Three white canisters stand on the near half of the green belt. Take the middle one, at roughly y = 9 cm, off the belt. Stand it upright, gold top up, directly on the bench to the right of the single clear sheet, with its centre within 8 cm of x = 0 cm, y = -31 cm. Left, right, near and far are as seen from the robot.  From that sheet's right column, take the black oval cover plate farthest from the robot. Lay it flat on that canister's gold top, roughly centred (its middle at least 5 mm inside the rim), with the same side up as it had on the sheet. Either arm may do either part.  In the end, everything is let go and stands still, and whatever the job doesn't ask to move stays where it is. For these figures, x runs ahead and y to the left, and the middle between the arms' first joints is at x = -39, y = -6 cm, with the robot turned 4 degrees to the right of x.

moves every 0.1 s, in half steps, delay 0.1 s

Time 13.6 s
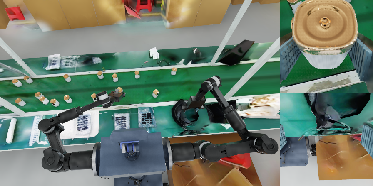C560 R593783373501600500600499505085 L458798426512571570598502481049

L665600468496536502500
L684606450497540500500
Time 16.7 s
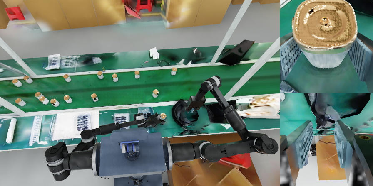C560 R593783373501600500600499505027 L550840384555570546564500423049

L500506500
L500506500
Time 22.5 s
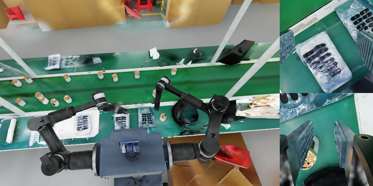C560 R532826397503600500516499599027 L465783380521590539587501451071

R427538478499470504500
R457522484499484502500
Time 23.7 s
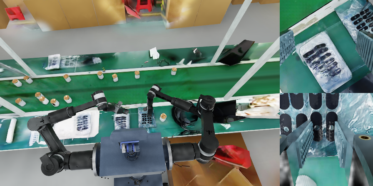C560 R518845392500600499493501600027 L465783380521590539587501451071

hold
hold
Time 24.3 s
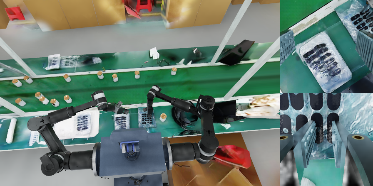C560 R518846392500600499493501600013 L465783380521590539587501451071

R500504500
hold
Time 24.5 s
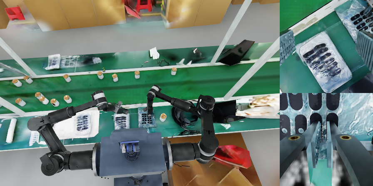C560 R518846392500600500493500600008 L465783380521590539587501451071

R500502500
R500504500
R499504502
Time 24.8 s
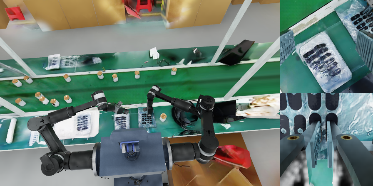C560 R518846392500600500493500600008 L465783380521590539587501451071

R500504500
R500500500
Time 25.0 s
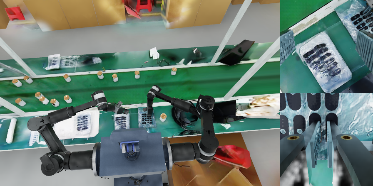C560 R518847392500600500493500600008 L465783380521590539587501451071

R500500500
R500500500
hold
R500500500500500500508
R500500503500500500508
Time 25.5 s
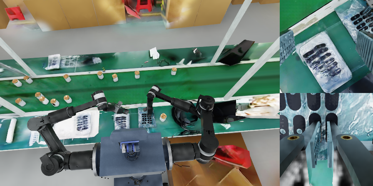C560 R518847393500600500493500600010 L465783380521590539587501451071

R499502504500500500513
R499502504500500500509
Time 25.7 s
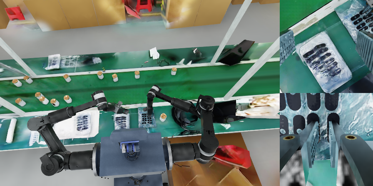C560 R518847393500600500493500600014 L465783380521590539587501451071

R499502504500500500513
R499500504500500500510
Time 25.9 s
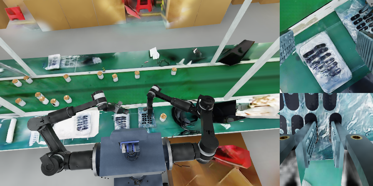C560 R518847393500600500493500600021 L465783380521590539587501451071

R500500503500500500508
hold
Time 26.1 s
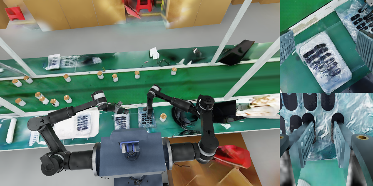C560 R518847394500600500493500600026 L465783380521590539587501451071

R500496500
R500492500
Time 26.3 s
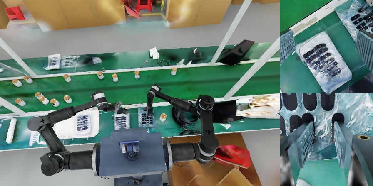C560 R518847394500600500493500600026 L465783380521590539587501451071

R498482516
R498474533
R496484522
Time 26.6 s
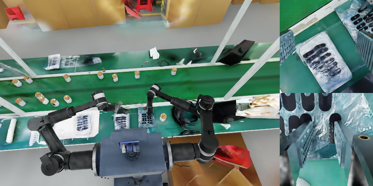C560 R517845396500600499493501600026 L465783380521590539587501451071

R498496506
hold
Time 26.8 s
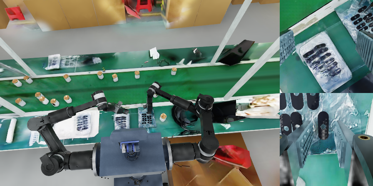C560 R517843398500600500493500600026 L465783380521590539587501451071

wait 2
R498508499
R501522498500504500500
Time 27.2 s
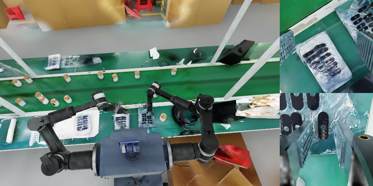C560 R517843398500600500493500600026 L465783380521590539587501451071

R501524498
R501514498
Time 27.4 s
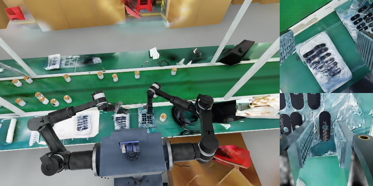C560 R518845398500600500494500600026 L465783380521590539587501451071

R500504500
hold
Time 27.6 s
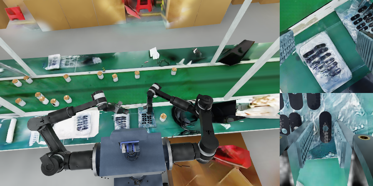C560 R518847398500600500494500600026 L465783380521590539587501451071

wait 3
R500502500
R500504503
R500504503
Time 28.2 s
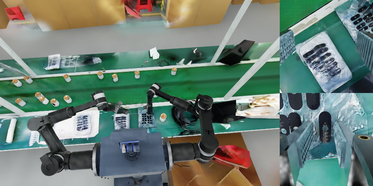C560 R518847398500600500495500600026 L465783380521590539587501451071

hold
R500504500
